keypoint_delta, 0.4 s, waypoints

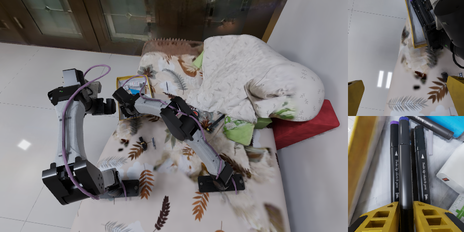R -227 829 570, -25 83 50, 89 -1 46, 15. L -308 634 438, -1 89 45, 100 -2 7, 94. Camera 868, 0 84 54, 100 0 0

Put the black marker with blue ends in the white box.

R498496501502498504494499500 L500500500504500500495500500
